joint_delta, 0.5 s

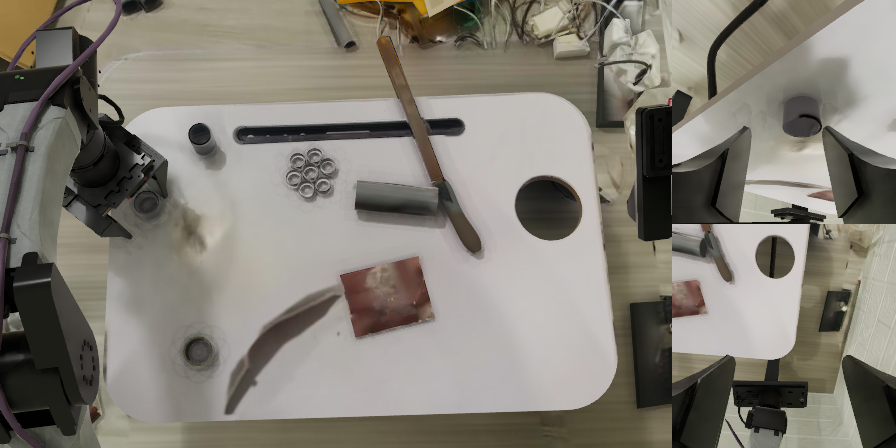R joints -11 86 110 -87 -6 -10, 278 -292 301, 47 1 -88, 2 -100 0, 87. L joints 1 130 105 -69 0 -45, 399 231 29, -5 0 -100, 72 -69 -4, 60. Camera 119 23 930, 25 -3 -97, -10 -99 0

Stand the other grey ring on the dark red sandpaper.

L500496461563498505460
